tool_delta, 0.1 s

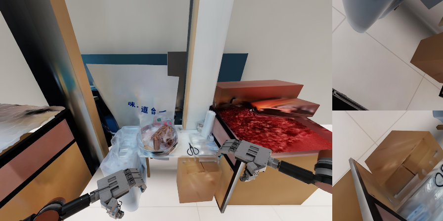R 372 535 383, 19 98 10, 15 7 -99, 110, tips -101 -42 147, -143 -174 141, -116 -192 138, -85 -207 137. L -198 645 285, -8 100 3, 38 0 92, 100, tips -103 48 144, -133 168 143, -102 181 142, -73 195 139. Base. Camera 831, 0 44 90, 100 1 0

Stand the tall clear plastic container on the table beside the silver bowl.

R500500500500500500501t500501500i501501500r500500500 L500500500500500500499t500500500i500500500m500499500r500499500 B510500502
